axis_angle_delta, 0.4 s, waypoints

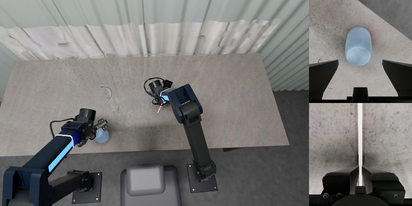R 447 -140 12, 38 -21 -90, 48 88 0, 5. L 222 241 145, 17 10 -98, -50 86 0, 83. Camera 26 -46 994, 37 -3 -93, -8 -100 0

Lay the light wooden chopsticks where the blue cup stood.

right position: -0.1 0.2 2.0; rotation: 0.61 0.36 0.71 0.7; gripper: 0.0
left position: 0.1 0.0 0.1; rotation: -0.23 -0.97 0.09 0.3; gripper: 8.4
